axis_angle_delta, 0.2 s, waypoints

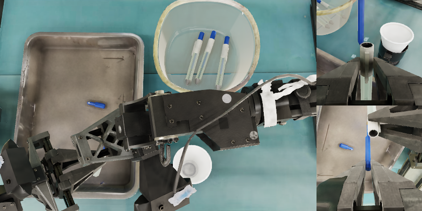R -62 75 246, 3 39 -92, -39 85 35, 5. L -88 107 175, 40 -85 -34, -88 -46 11, 14. Camera -157 -4 812, 26 0 -97, 1 -100 0

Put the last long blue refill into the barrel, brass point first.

right position: 0.0 -0.1 0.5; rotation: 0.55 0.26 0.79 0.1; gripper: 0.0
left position: 0.0 0.0 0.1; rotation: -0.22 -0.65 0.72 0.4; gripper: 0.0
